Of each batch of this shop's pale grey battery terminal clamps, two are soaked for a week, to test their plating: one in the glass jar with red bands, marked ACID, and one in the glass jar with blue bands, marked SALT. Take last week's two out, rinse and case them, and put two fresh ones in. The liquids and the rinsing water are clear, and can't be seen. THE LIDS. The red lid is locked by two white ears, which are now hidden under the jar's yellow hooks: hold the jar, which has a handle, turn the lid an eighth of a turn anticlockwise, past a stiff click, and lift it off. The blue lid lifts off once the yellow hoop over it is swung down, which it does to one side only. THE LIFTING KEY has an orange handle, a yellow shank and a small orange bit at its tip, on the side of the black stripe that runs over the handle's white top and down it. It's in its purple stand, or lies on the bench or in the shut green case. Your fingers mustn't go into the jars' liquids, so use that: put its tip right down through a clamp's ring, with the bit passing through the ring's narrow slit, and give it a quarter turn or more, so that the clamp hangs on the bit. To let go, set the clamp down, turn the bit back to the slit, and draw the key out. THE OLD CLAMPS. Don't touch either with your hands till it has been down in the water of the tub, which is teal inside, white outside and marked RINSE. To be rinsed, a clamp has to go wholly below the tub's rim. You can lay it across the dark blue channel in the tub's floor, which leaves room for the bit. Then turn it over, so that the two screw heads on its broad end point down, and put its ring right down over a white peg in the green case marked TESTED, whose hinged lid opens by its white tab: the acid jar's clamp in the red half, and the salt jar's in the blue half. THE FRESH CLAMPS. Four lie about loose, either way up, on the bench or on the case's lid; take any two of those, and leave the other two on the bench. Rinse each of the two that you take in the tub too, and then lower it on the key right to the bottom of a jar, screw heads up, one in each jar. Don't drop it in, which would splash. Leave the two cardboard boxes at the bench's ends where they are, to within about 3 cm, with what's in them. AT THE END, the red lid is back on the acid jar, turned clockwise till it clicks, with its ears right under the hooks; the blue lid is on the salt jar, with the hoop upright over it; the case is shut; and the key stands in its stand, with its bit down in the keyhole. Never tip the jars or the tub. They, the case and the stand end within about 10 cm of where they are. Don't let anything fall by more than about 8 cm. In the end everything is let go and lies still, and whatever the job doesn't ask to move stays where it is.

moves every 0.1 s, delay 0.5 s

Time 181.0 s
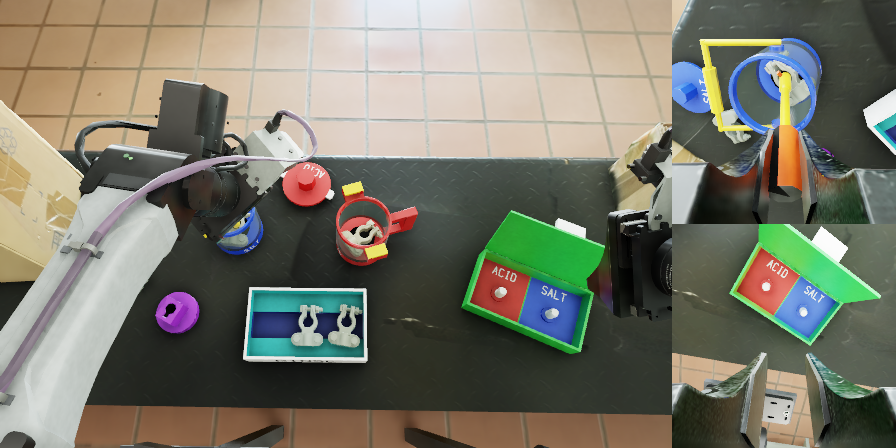C568 R577618282491586551599500517031 L464644313513592537563522425020

L498496506
L498496506
L498496506
L499496505
L499497505
L499497504
L499497504
L500497504
L500497503
L500497503
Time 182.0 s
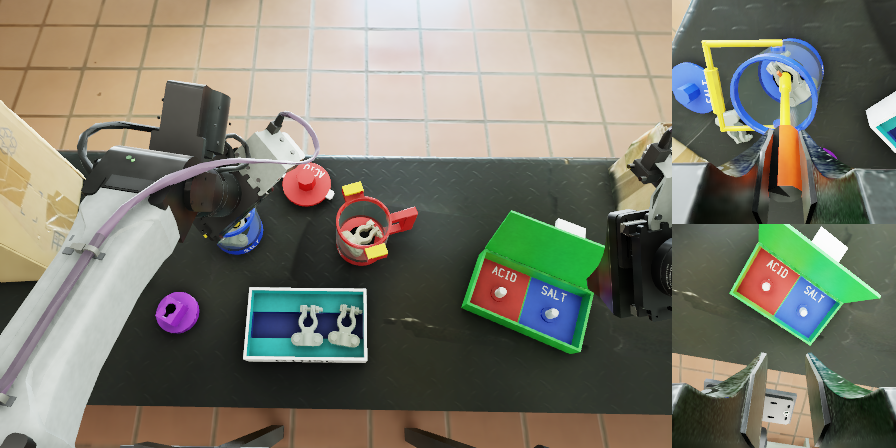C568 R577618282491586551599500517031 L464644313512592538563523425020

L500497503
L500498502
L500498502
L500490502504500499490
L500482501506500499490
L500477492501501498490
L499476482493502498490
L499470482485502498490
L497467482479502498490
L498468490477502497490
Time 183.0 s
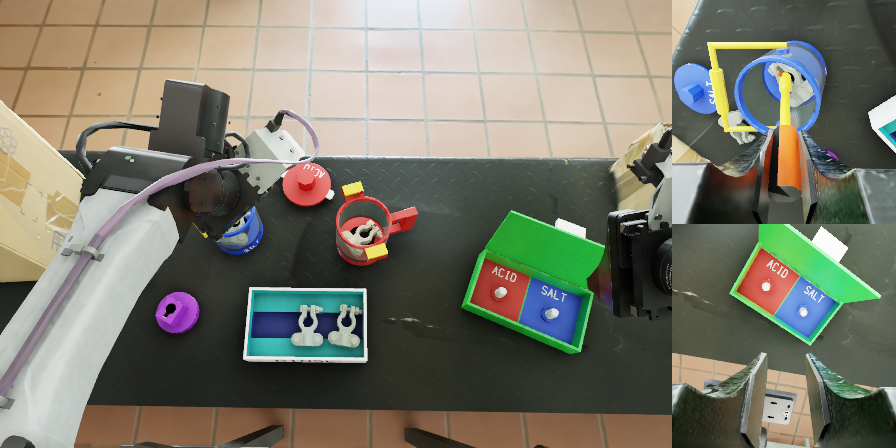C568 R577618282491586551599500517031 L464640314512589543563527427020

L499475493475503496490
L514483488480510497490
L529486483486517498490
L554493471490529500490
L577496469494538501490
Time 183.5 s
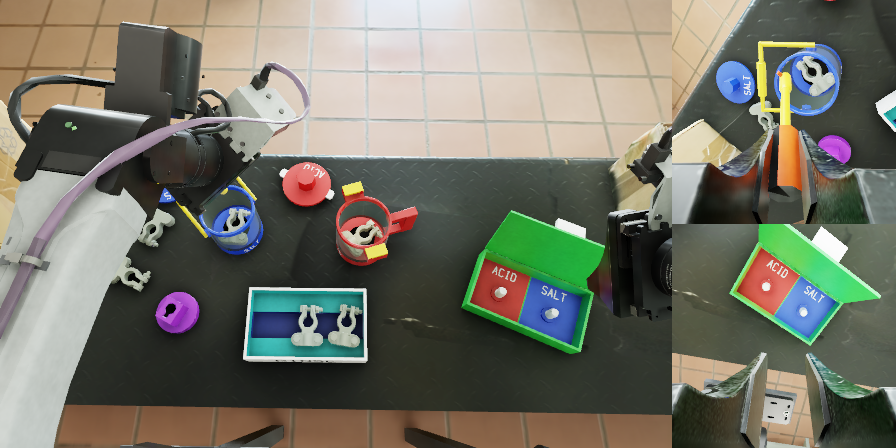C568 R577618282491586551599500517031 L462618320513589545563528427020

L589508468493544502490
L588513470493545504490
L580522475491541505490
L575534479487538508490
L559541482485530509490
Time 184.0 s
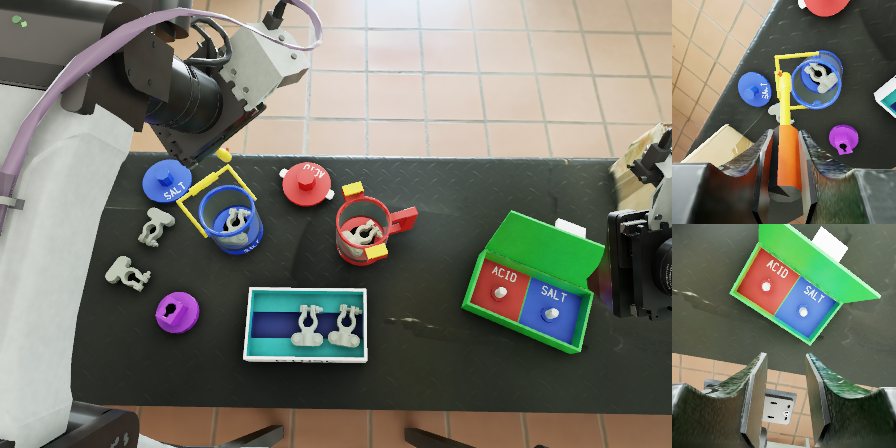C568 R577618282491586551599500517031 L478608318522589540539529413020

L544541484484523509490
L522530484486514506490
L508520485488508504490
L501516483489504503490
L501516484489503503490
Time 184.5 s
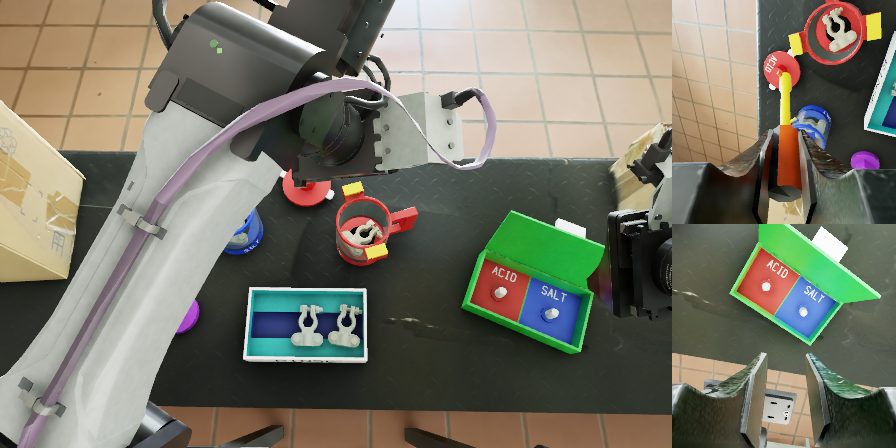C568 R577618282491586551599500517031 L510611313533591526491530405020

L502516484489503503490
L501516484489502503490
L502515486490502502490
L501513489492501502490
L501508493495501501490
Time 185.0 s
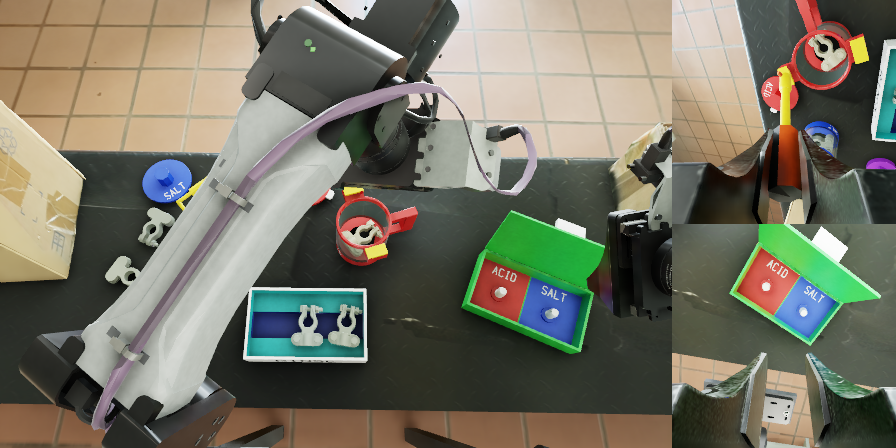C568 R577618282491586551599500517031 L513614313532592522484529405020

L500504496497500501490
L499502498
hold
hold
hold
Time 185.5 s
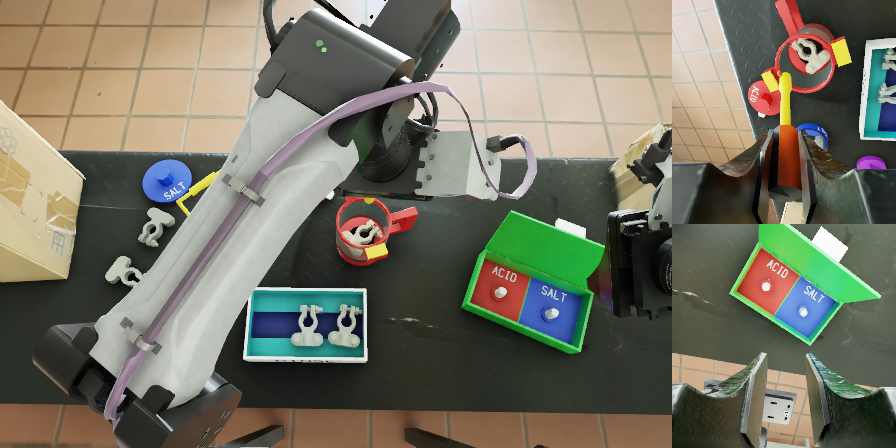C568 R577618282491586551599500517031 L514617310531594514482520404020

L501510502498500502490
L502520502495500503490
L504532504492500505490
L505540505490500506490
L505539507490500506490
L506535508492500506490
L504524506495500504490
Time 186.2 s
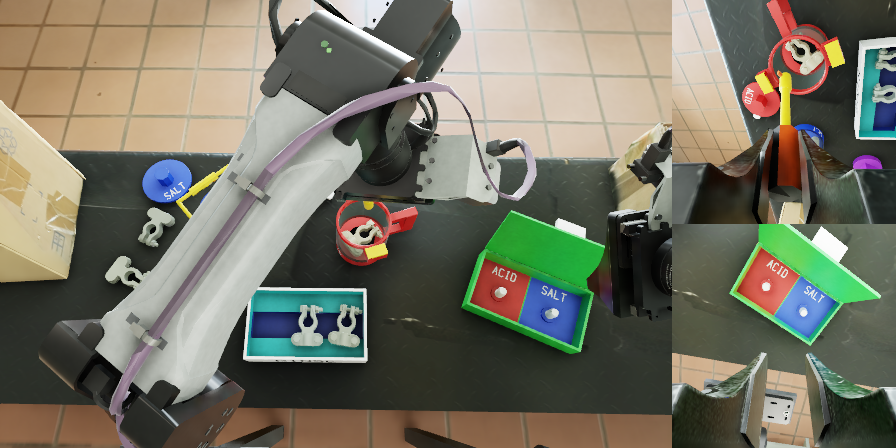C568 R577618282491586551599500517031 L514620310529595511481517403020

L501516503496500503490
L500512501497500503490
L500513501496500503490
L499511499497500502490
L498507498497500502490
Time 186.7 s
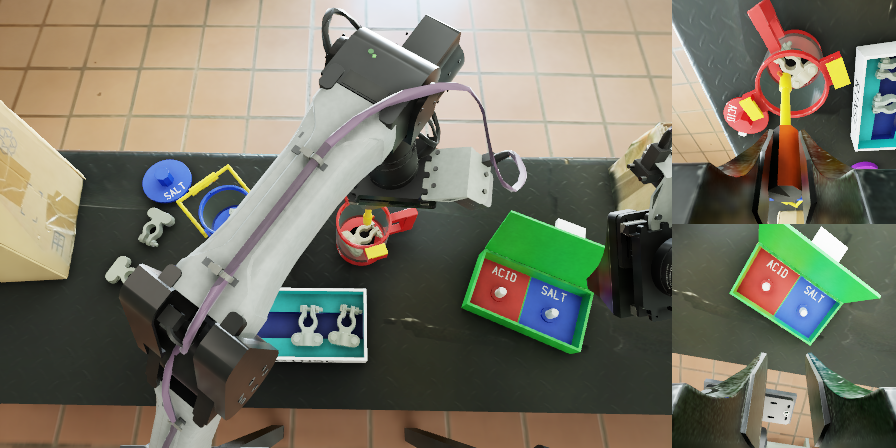C568 R577618282491586551599500517031 L516636312521598499480504402020

L497502497
L497502497
L497502497
L497502497
L497502497
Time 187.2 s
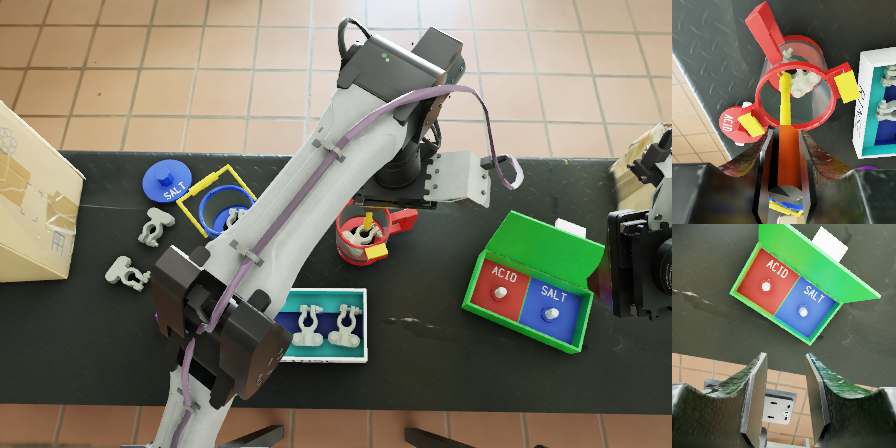C568 R577618282491586551599500517031 L517639313520598497480501402020

L498501498
L498501499
hold
hold
hold
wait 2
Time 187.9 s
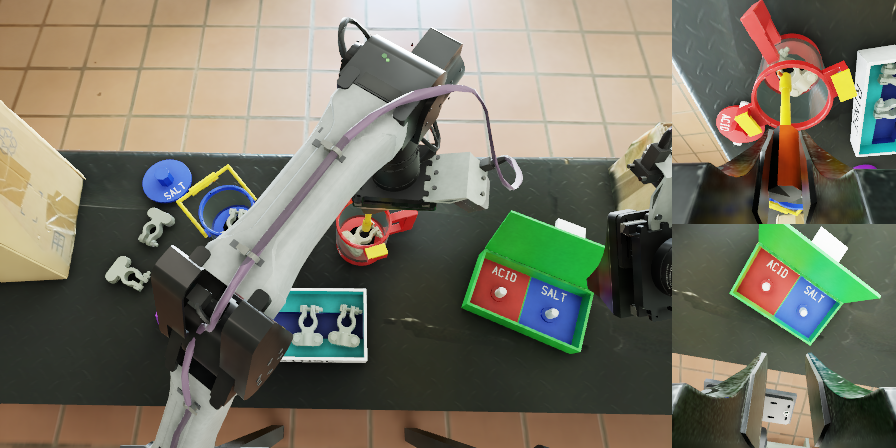C568 R577618282491586551599500517031 L516639312519598496480499402020

L500502502
L500505502
L500505502
L500505501
L500505501
L500505501
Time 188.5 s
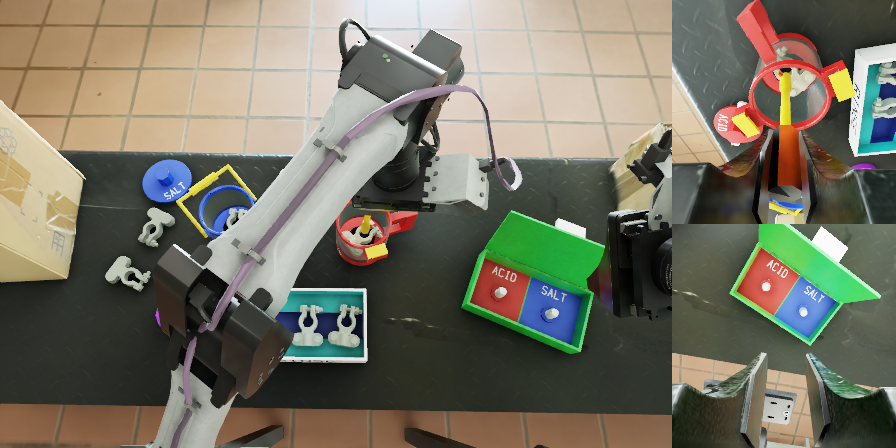C568 R577618282491586551599500517031 L516639312518598495480499402020

L500504502
L500504502
L501503502
L502501502
L501498502
L501497502
L500497501
L500497500
L500497499
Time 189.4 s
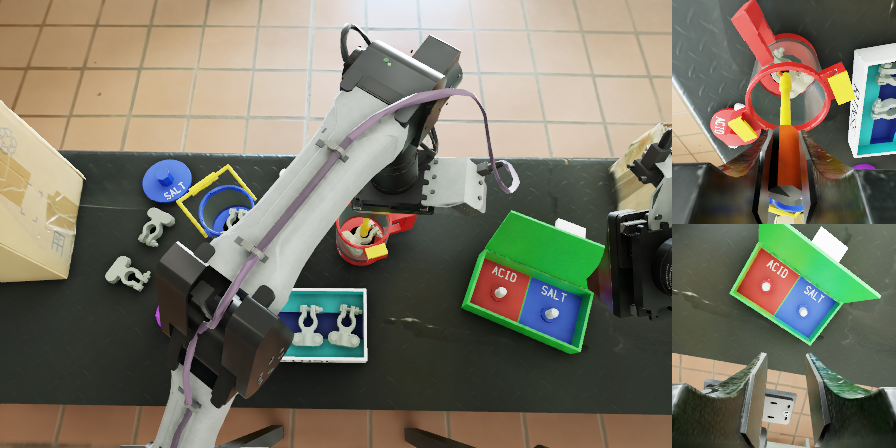C568 R577618282491586551599500517031 L516641312518598494480498402020

L500497500
L499497500
L499497500
L500497499
L500497499
L500497500
L499497500
L500497500
L500497500
L500497500
L500498500
L500497500
L500501500499500500490
L500504500499500501490
L500507499498500501490
L500508499
L499511499497500502490
L500514499496500503490
L500516499496500503490
L500516499496500503490
L499517499495500503490
L499517499495500503490
L499519500496500503490
L500522501496500503490
L500525502496500503490
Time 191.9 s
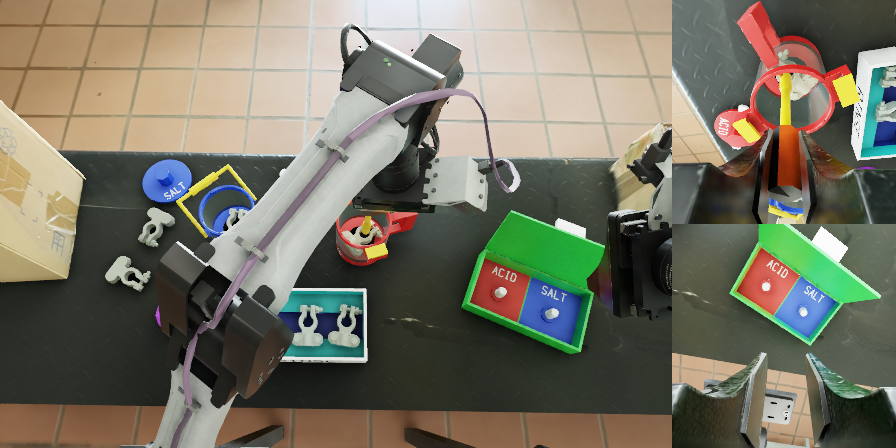C568 R577618282491586551599500517031 L517641313519598495480499402020

L500526502496500503490
L501529502496500503490
L500531502495500503490
L501532502495500503490
L501531502496500503490
L500533501495500503490
L500500500500500500490
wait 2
L501501501
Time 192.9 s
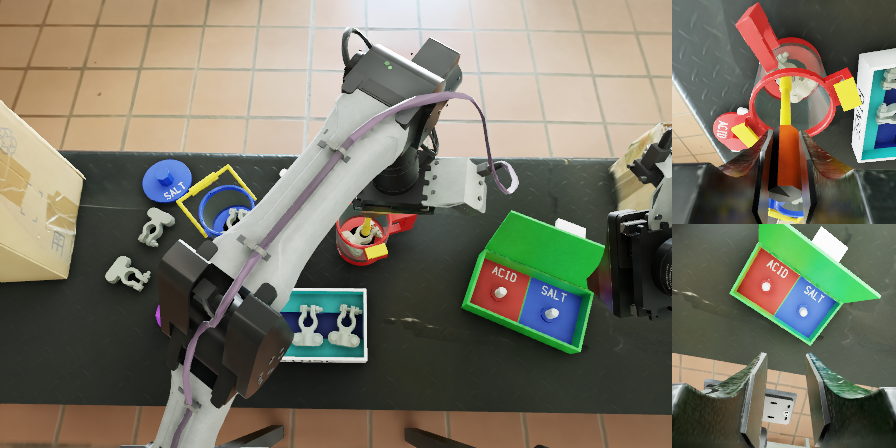C568 R577618282491586551599500517031 L517643313519598495479499402020

L500498500
L499495499499500501490
L499492500
L499491501500499501490
L497501498498499503490
L495510496496499504490
L495512496495499504490
L496512497496499504490
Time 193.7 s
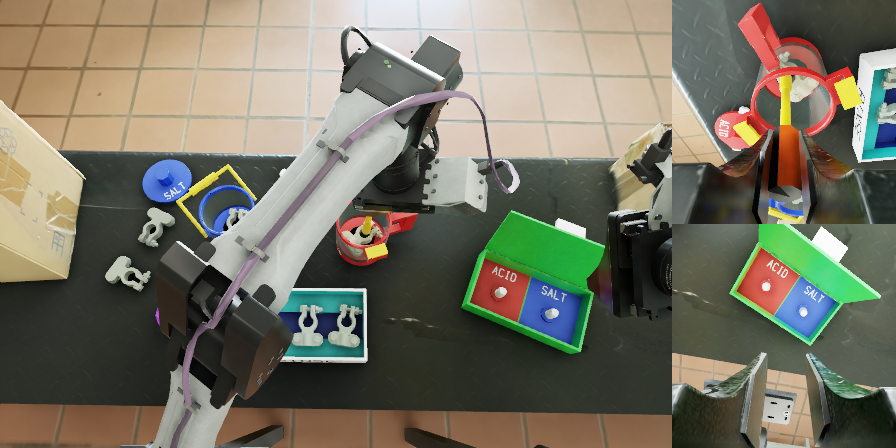C568 R577618282491586551599500517031 L518638314521598498479502402020

L496511497496499504490
L497512498496499504490
L497511498497499503490
L498510499497499503490
L498507500
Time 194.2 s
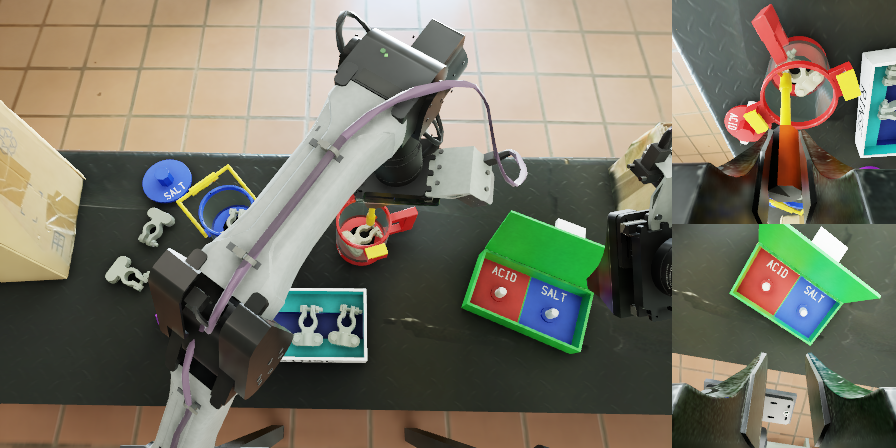C568 R577618282491586551599500517031 L518637314521598498479503402020

L498506500
L499502500
L499498501
L499497501
L499497501
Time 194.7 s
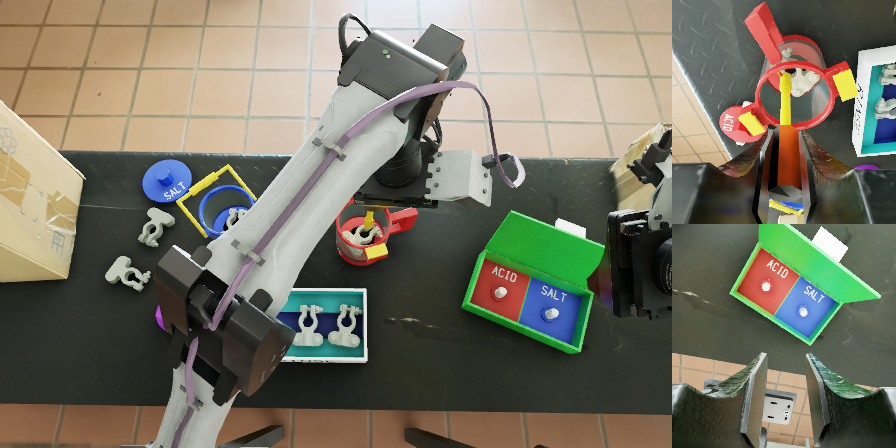C568 R577618282491586551599500517031 L517639313519598495479499402020

L500498501
L500498500
hold
hold
hold
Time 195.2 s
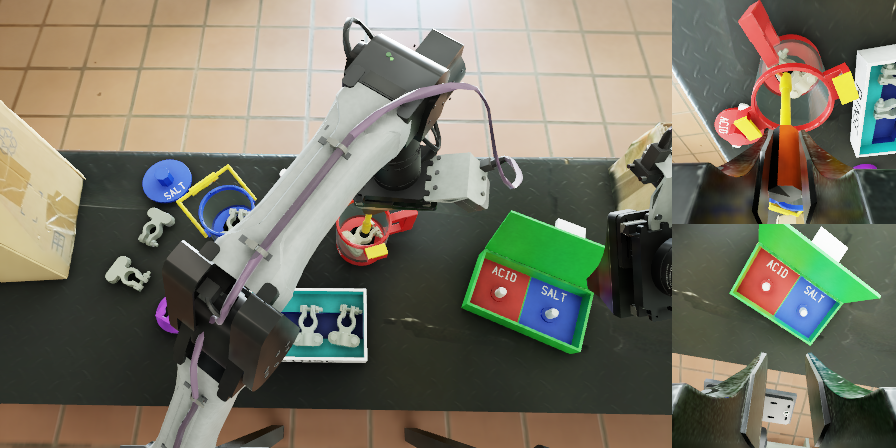C568 R577618282491586551599500517031 L517640313518598494480498402020

L500502500
L500505500499500500490
L500508500499500501490
L500510500498500501490
L500513500497500502490
L500516500497501502490
L500518500496501503490
L500519500496501503490
L500519500496500503490
L500518500496501502490
L500517500497501502490
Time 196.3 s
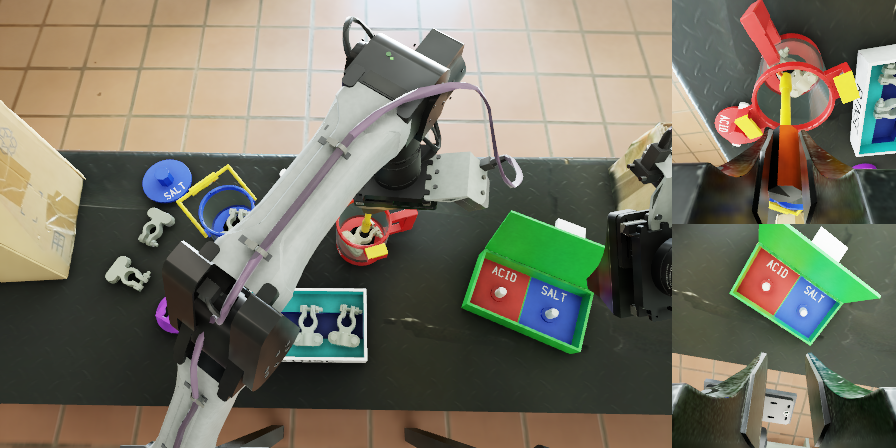C568 R577618282491586551599500517031 L517641313517598494480498402020

L500517500497501502490
L500515500497500502490
L500515500497501502490
L500517500497501502490
L501517501
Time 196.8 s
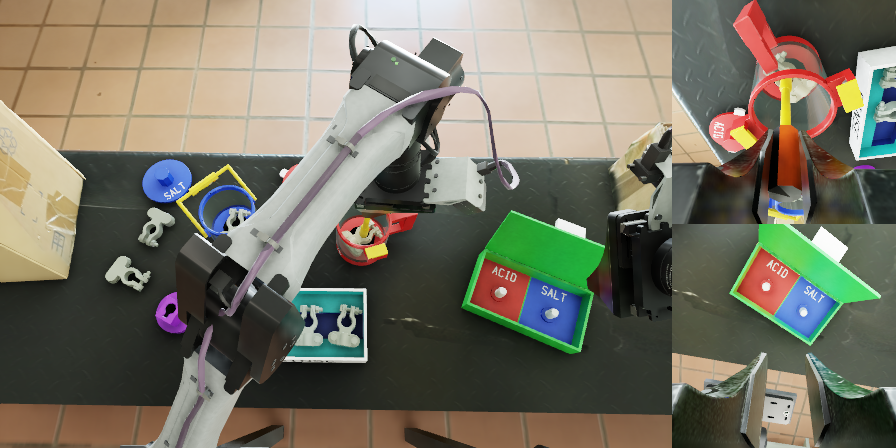C568 R577618282491586551599500517031 L517644313515598491480495402020

L501518501
L501519501
L501520501
L501522501
L501523501
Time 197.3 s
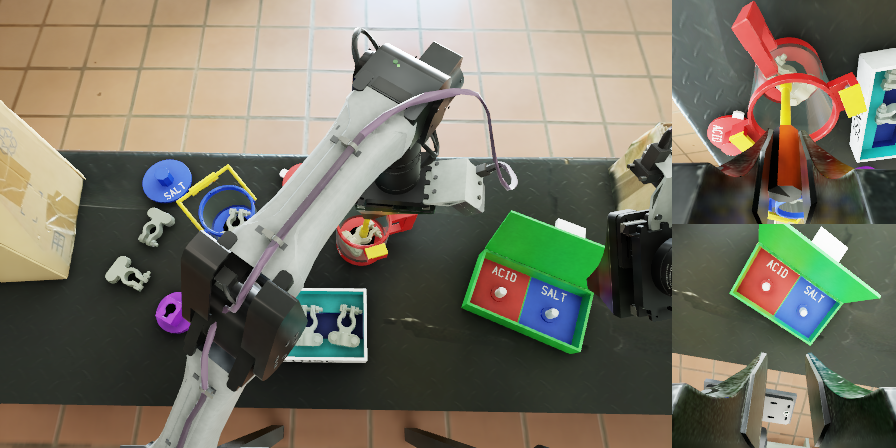C568 R577618282491586551599500517031 L517646313515598490480493402020

L501520501
L500518501498500501490
L500500500500500500490
hold
hold
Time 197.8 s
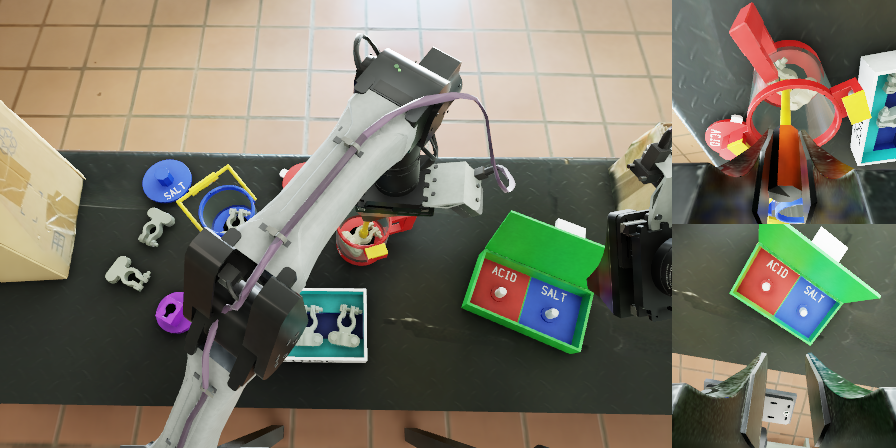C568 R577618282491586551599500517031 L517649313514598489480492402020

hold
L499509499498497502490
L499518497495493504490
L500514500497482503490
L500509502500472503490
L500508502501463503490
L499507503501457503490
L499507502501453503490
L498507502502451503490
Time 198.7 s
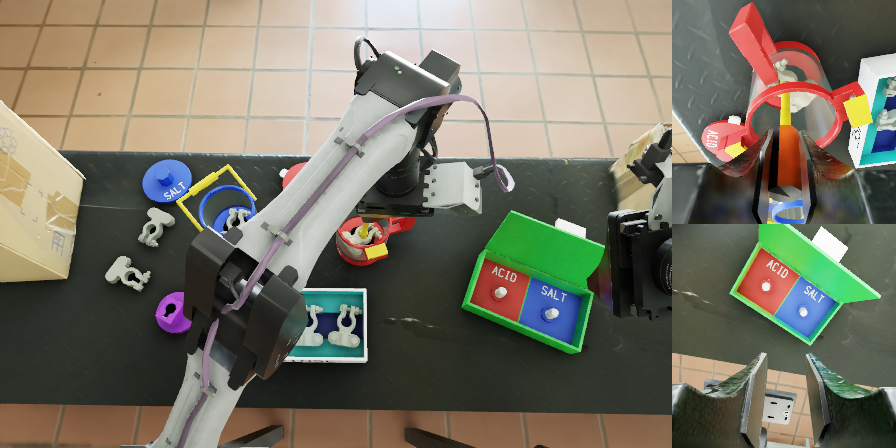C568 R577618282491586551599500517031 L517649313514599490486492401020

L497507502502450503490
L497507502502450503490
L497507501501450503490
L496507500501449503490
L495507499501449504490
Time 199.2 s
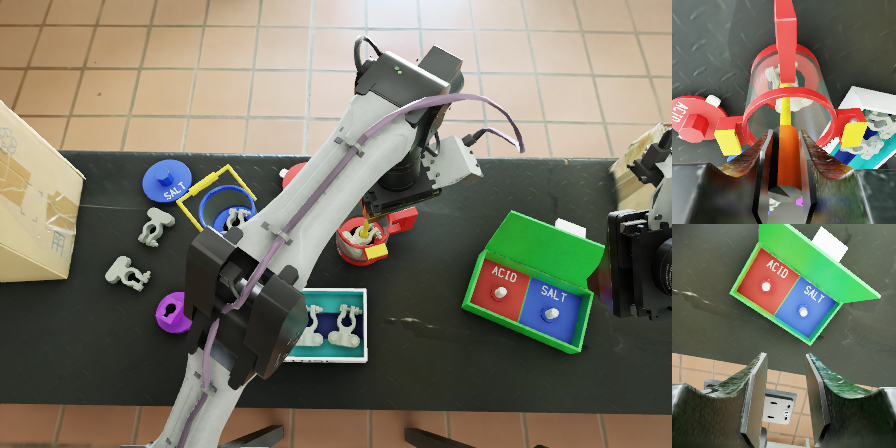C568 R577618282491586551599500517031 L517649314513599499534495406020

L494507497501450504490
L493507496500453505490
L492506495500455505490
L493506496499464504490
L494505497499471504490
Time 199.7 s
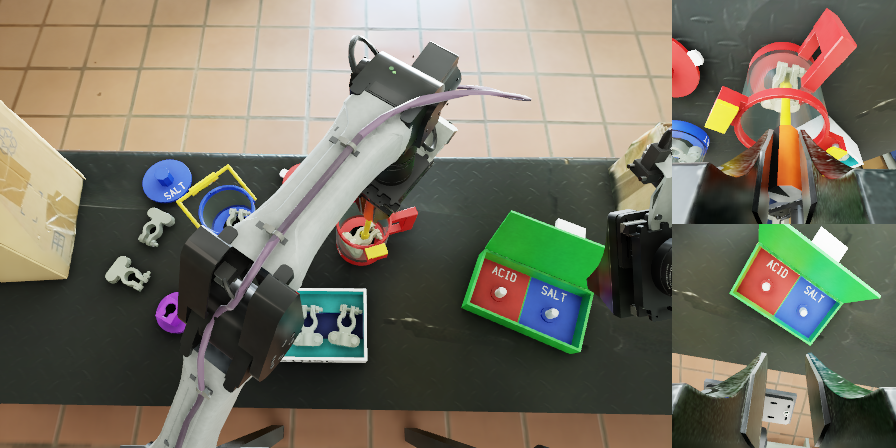C568 R577618282491586551599500517031 L517649315507599508585499447020

L494505497499482503490
L495505497499489503490
L495497496500494501490
L495488496502497500490
L495481497503498499490
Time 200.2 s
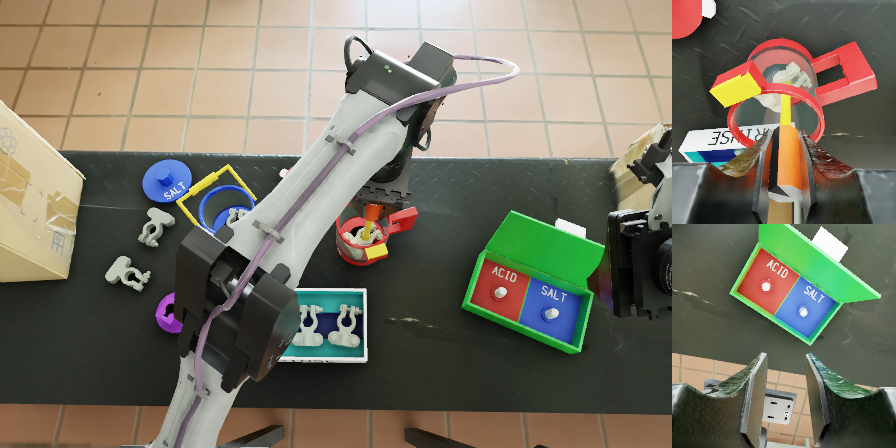C568 R577618282491586551599500517031 L516649316500599511599501488020

L495474497504499498490
L497473498504499498490
L498474500504499498490
L498476500504499498490
L498482500503500498490
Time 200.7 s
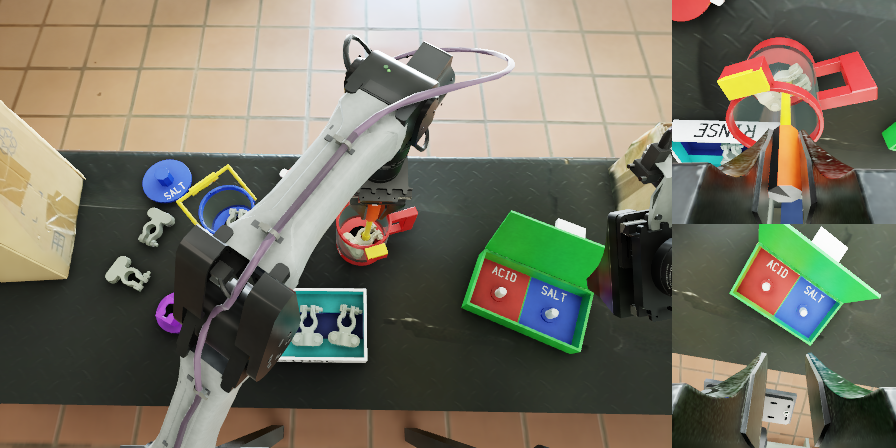C568 R577618282491586551599500517031 L516649316498599512600502496020

L497485499
L498486500503500499490
L498486500503500499490
L498486500503500499490
L498486500503500499490
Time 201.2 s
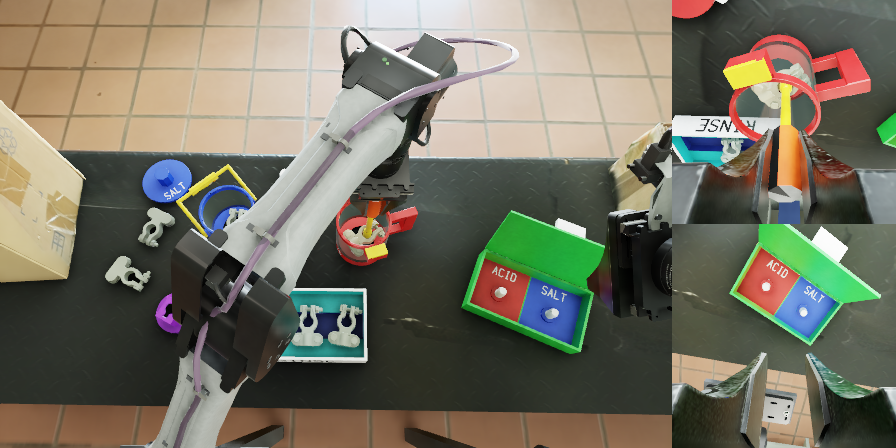C568 R577618282491586551599500517031 L516646316499599513600501497020

L498487500503500499490
L498489500
L499493501
L500499501
L500503502
L500504501
